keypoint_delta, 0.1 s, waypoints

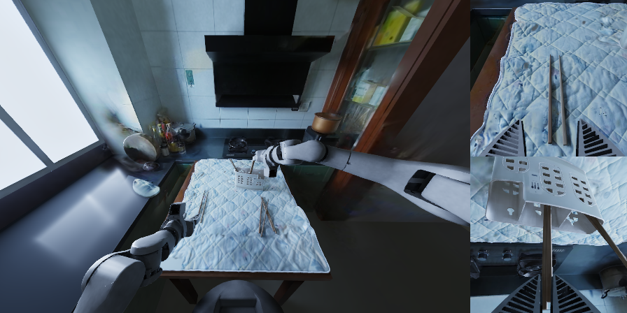R 124 441 650, -22 59 78, -98 -10 -20, 10. L -209 598 382, 0 67 75, 100 0 0, 60. Base. Camera 699, 0 55 84, 100 0 0

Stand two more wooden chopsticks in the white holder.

R499504499525503506476498496 L500500501506500499497501499 B500500499
